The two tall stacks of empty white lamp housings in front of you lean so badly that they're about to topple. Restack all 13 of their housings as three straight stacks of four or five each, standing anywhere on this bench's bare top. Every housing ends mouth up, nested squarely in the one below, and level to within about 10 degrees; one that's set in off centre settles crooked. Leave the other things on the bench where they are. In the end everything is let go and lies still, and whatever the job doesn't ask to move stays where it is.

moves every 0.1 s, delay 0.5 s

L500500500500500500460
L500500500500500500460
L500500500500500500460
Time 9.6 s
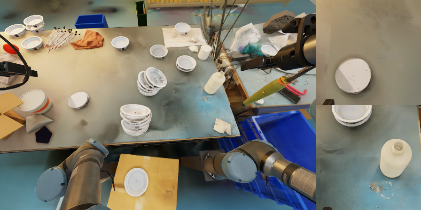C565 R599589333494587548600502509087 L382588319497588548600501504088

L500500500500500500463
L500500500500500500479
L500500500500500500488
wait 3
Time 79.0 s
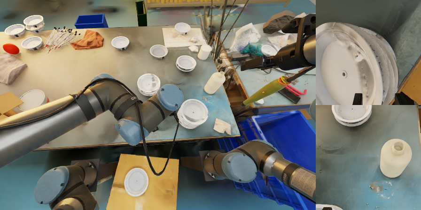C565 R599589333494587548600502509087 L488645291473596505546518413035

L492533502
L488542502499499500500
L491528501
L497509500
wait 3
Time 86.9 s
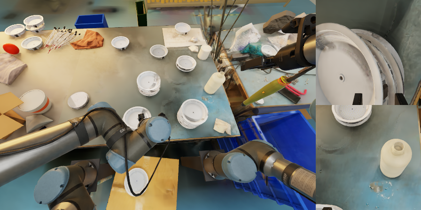C565 R599589333494587548600502509087 L481662288477594523529530409036

hold
L500500500500500500464
L500500500500500500464
L500500500500500500465
L500500500500500500480
L500500500500500500488
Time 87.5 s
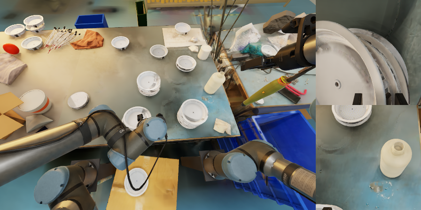C565 R599589333494587548600502509087 L481664288476594523529530409036

L500500500500500500488
L500495501500500500488
L500491503
L501478507
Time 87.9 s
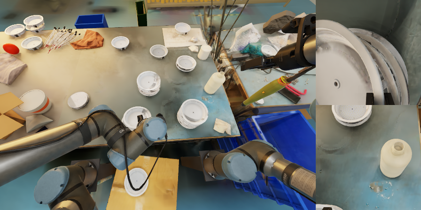C565 R599589333494587548600502509087 L481664288477594523529529409012

L502470510
L502463512
L501463512
L501476508
L501489504
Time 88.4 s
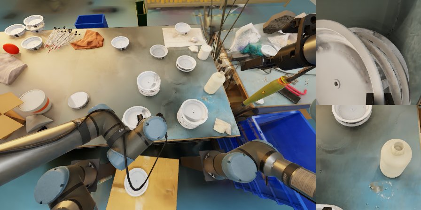C565 R599589333494587548600502509087 L481661289476594523529529409012

hold
hold
L498502514501496500490
L490506550505487501490
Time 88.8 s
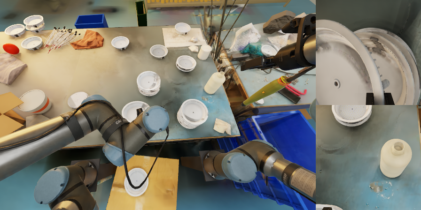C565 R599589333494587548600502509087 L481649293477594523529529409012

L474515600509473502490
L449525640513462503490
L458520599509472502490
L438527602510470503490
L414537608512466504490
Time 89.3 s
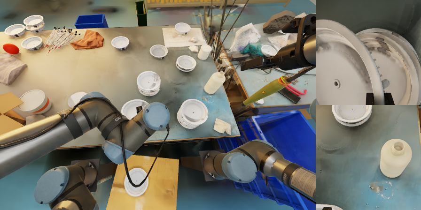C565 R599589333494587548600502509087 L480649299475594523534531411012

L421533596510470504490
L419533574509474505490
L421531560508477504490
L417533559508476504490
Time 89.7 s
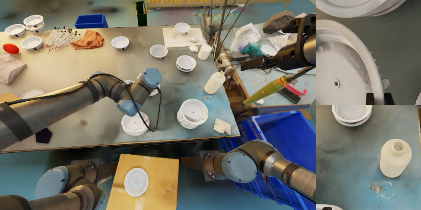C565 R599589333494587548600502509087 L466657338464590524562542434012

L462516524503489502490
L491505506501497501490
hold
hold
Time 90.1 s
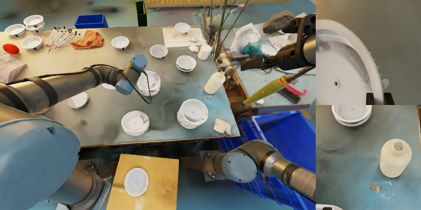C565 R599589333494587548600502509087 L433670374450584519579554470012

hold
hold
L501514500
L501539500
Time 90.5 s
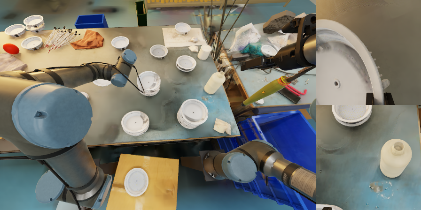C565 R599589333494587548600502509087 L424674380447583517580556479012

L500549499
L500533499
L500510499
hold
hold
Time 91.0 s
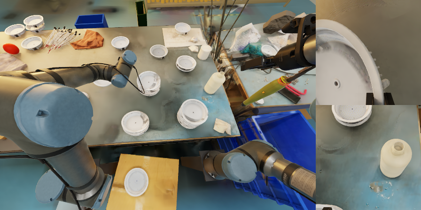C565 R599589333494587548600502509087 L424679380447583517580556479012

hold
L500499500499500500523
L500499500499500500523
L501498501500500500523
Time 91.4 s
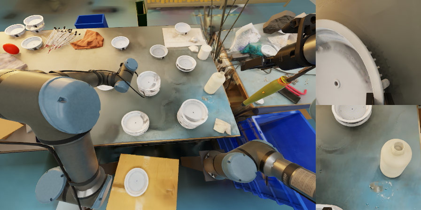C565 R599589333494587548600502509087 L424687380447583516580556479012

L501499500500500500514
L504493499
L507488497
L520468496
L529454493
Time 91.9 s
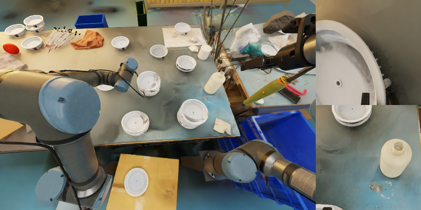C565 R599589333494587548600502509087 L424687380447583516580556479033

L523463495
L509484497
hold
hold
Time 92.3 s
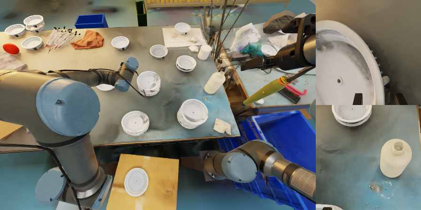C565 R599589333494587548600502509087 L428681378446583515580556478035

hold
hold
L510495492499503499500
L537486470496511497500
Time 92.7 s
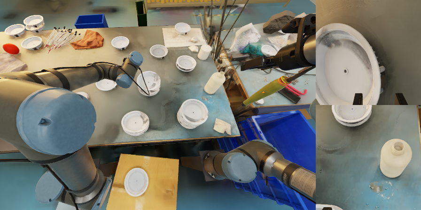C565 R599589333494587548600502509087 L432674377446583516580556479035

L573476435492522495500
L597469397488533494500
L566478424491523496500
L562479407489527496500
L559481385487531496500
L551483396489528497500
L534488400490526497500
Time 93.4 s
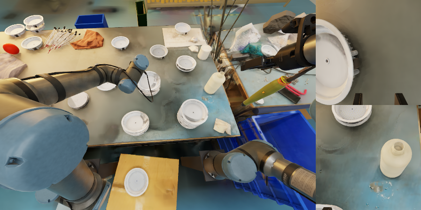C565 R599589333494587548600502509087 L457666352456588521573548451035

L523493398490527498500
L521493380488532497500
L508498424492520499500
L502500466496509499500
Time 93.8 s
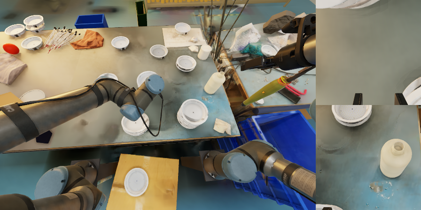C565 R599589333494587548600502509087 L475660316467592521554537424035

L501500491
hold
hold
hold
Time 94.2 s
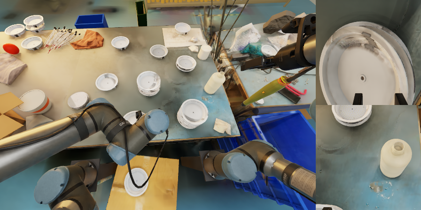C565 R599589333494587548600502509087 L480658284475595519529526408035

L497513503
L492536508
L488545509
L492530505
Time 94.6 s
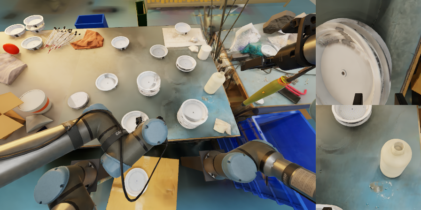C565 R599589333494587548600502509087 L480658281476595519527525407035

L497509501
hold
hold
hold
L500501500500500500465
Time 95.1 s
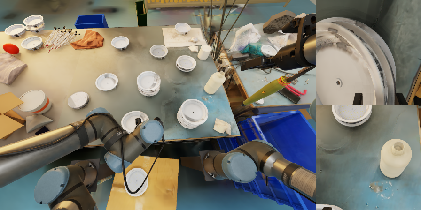C565 R599589333494587548600502509087 L477669284476595519527525407035

L500500500500500500465
L500500500500500499465
L500500500500500500481
L500500500500500500490
L500500500500500500490
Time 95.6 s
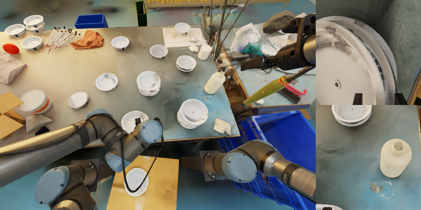C565 R599589333494587548600502509087 L477670284476595519527525407027

L500495502500500500490
L500491504
L501479508
L501470512
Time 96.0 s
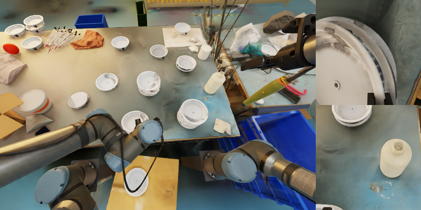C565 R599589333494587548600502509087 L477670284476595519527525407010

L502463514
L501463514
L501476509
L501489505
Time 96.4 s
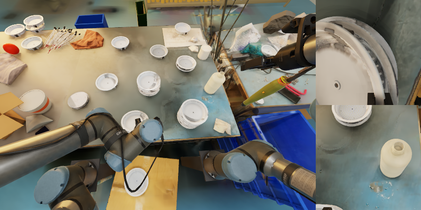C565 R599589333494587548600502509087 L477667285476595518527525407010

hold
hold
L498500514502496500490
L492500551505487501490
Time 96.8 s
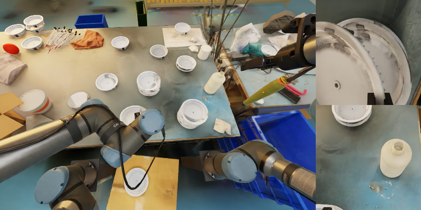C565 R599589333494587548600502509087 L478655289476595518527525407010

L477503601510474502490
L454508643514463504490
L461508600510473503490
L442513606511470504490
L418520613513467505490
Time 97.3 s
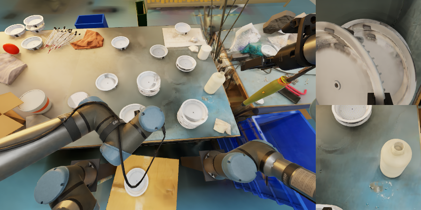C565 R599589333494587548600502509087 L476655300474594520536529411010

L426517601511471505490
L422520579509475505490
L424520566508477504490
L418521566509477505490
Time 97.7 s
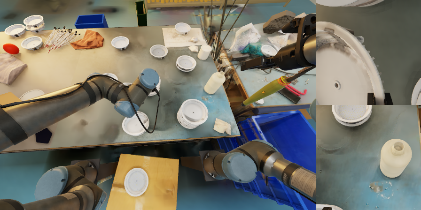C565 R599589333494587548600502509087 L459658343462590521565542437010

L462511527504490502490
L491503506
hold
hold
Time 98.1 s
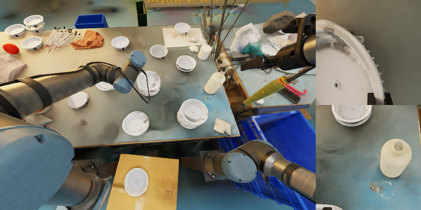C565 R599589333494587548600502509087 L429666375449585517579553469010

hold
L500514500
L500540500
L500551499
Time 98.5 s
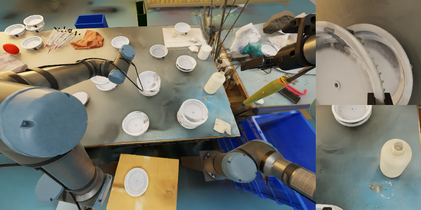C565 R599589333494587548600502509087 L424668379448584516580555474010

L500534499
L500511500
hold
hold
hold
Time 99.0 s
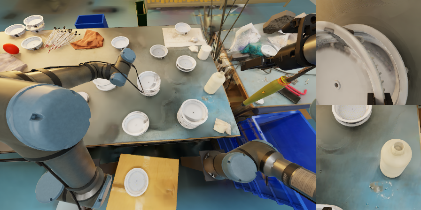C565 R599589333494587548600502509087 L424678380448584516580555474010

hold
L500500500500499500525
L500500500500499500525
L500500499500499500525
L501500499500500500516
L504494498
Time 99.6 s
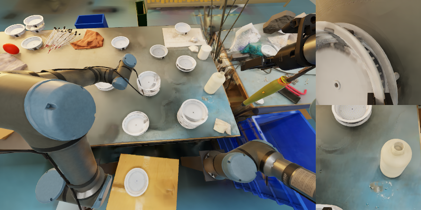C565 R599589333494587548600502509087 L424681379448584516580555474010

L508488498
L519468495
L529453493
L523462495
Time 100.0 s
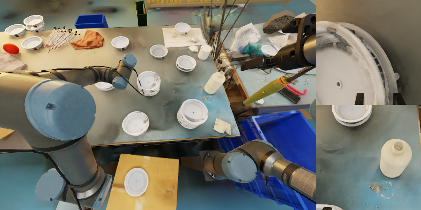C565 R599589333494587548600502509087 L424681379448584515580555475035

L510483498
hold
hold
hold
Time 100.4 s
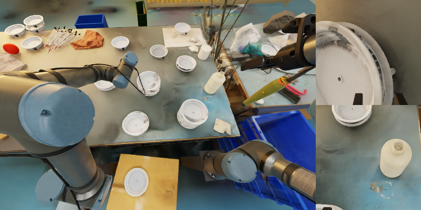C565 R599589333494587548600502509087 L430672378448584515580555475035

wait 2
L509496491499503500500
L535490466496512498500
L568484429492525495500
L591482391489536492500
L562488420493526494500
L558491403492530494500
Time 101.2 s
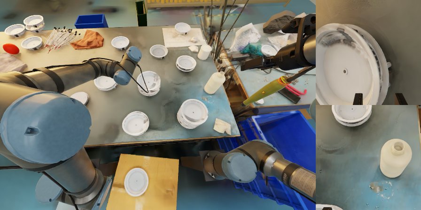C565 R599589333494587548600502509087 L432668377448584515580555475035

L554496381490536494500
L546497394491532495500
L530503399492530495500
L520508398492531496500
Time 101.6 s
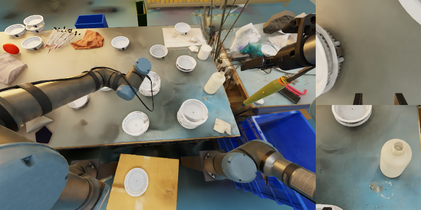C565 R599589333494587548600502509087 L458662345461589523568545442035

L519511378491536495500
L507509424495523497500
L502505466498510498500
L500502492499503500500
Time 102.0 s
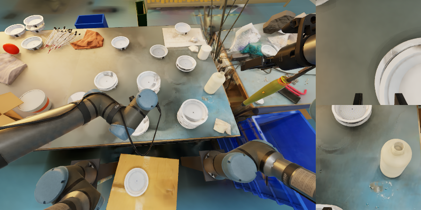C565 R599589333494587548600502509087 L473662305477594525540532414035

hold
hold
hold
hold
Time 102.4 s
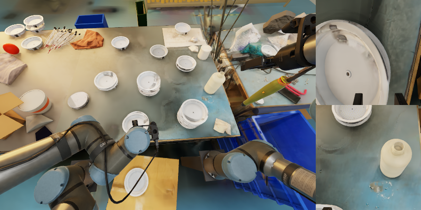C565 R599589333494587548600502509087 L476664278487596524517526405035

L500512503
L497533508
L494542509
L495528505
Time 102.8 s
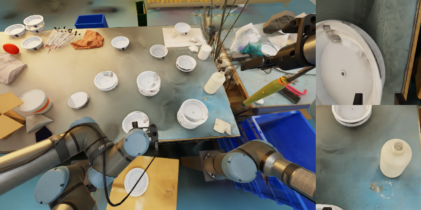C565 R599589333494587548600502509087 L476665278487596523516525405035

L498508501
hold
hold
hold
hold
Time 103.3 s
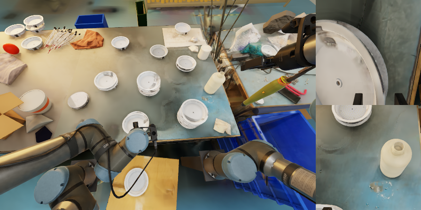C565 R599589333494587548600502509087 L474676281487596523516525405035

L500500500500500500465
L500500500500500500465
L500500500500500500466
L500500500500500500481
L500500500500500500490
L500500500500500500490
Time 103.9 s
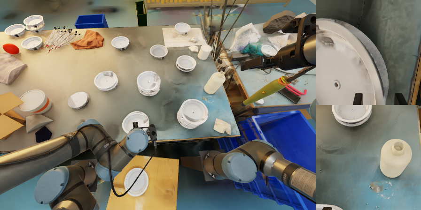C565 R599589333494587548600502509087 L474676281487596523516525405027

L500495502500500500490
L500491503
L500479508
L500470511
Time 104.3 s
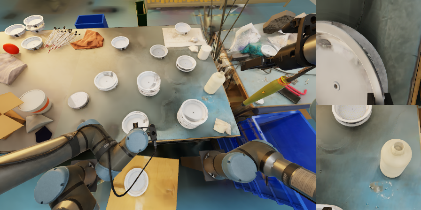C565 R599589333494587548600502509087 L474676281487596523516525405010

L501463513
L501464513
L501477508
L500490504
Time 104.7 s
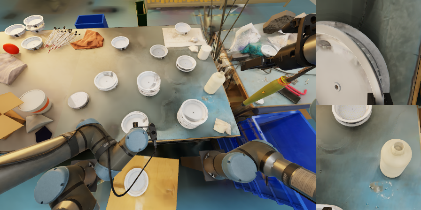C565 R599589333494587548600502509087 L474673282487596523516525405010

hold
hold
L498499514501497500490
L492496550505491501490
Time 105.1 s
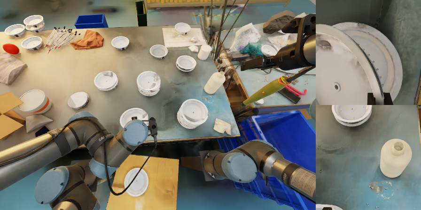C565 R599589333494587548600502509087 L475660286487596523516525405010

L477494599509481502490
L453494639513473504490
L461497598509480503490
L441501604510479504490
L418505611511475505490
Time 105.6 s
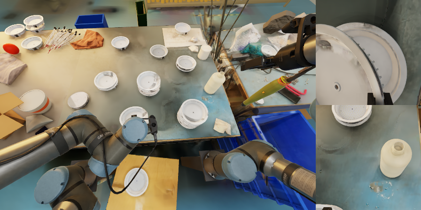C565 R599589333494587548600502509087 L474660292486596524520527406010

L425504598510478505490
L423507577508480505490
L425508563507483505490
L420508564507482505490
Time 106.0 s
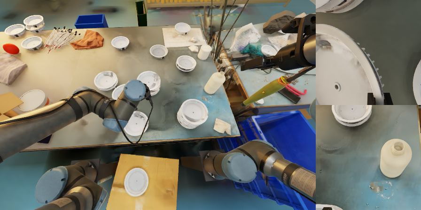C565 R599589333494587548600502509087 L456658338473591532546542422010

L463505526503492503490
L490502506
hold
hold
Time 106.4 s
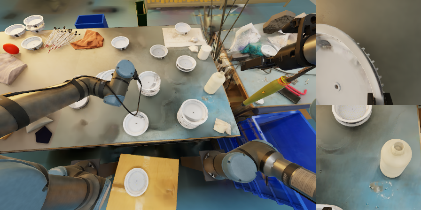C565 R599589333494587548600502509087 L430660367460585533560552440010

hold
L500515501
L500541501
L500551500
